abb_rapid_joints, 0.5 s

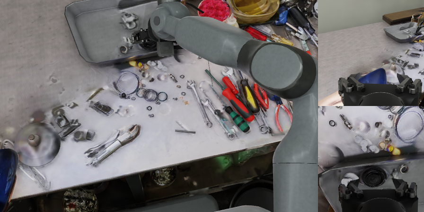R joints -141 -74 74 59 -17 29 -30, 720 -94 53, 38 11 -92, 3 99 13, 82. L joints 134 -49 -113 -122 -52 33 48, 303 456 253, 77 -30 -56, -38 -93 -2, 89. Camera 91 14 1166, 34 -7 -94, -22 -98 0
T_ROB_R: MoveAbsJ [-140.6,-74.3,73.7,58.7,-16.7,28.6,-29.6], vmax, fine, tool0;
T_ROB_R: g_MoveTo 82.2;
T_ROB_L: MoveAbsJ [133.7,-48.6,-112.6,-122.3,-51.9,33.3,48.4], vmax, fine, tool0;
T_ROB_L: g_MoveTo 89.4;

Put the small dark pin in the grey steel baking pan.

T_ROB_R: MoveAbsJ [-125.5,-58.4,67.3,88.8,-47.4,32.3,-10.5], vmax, fine, tool0;
T_ROB_R: g_MoveTo 82.6;
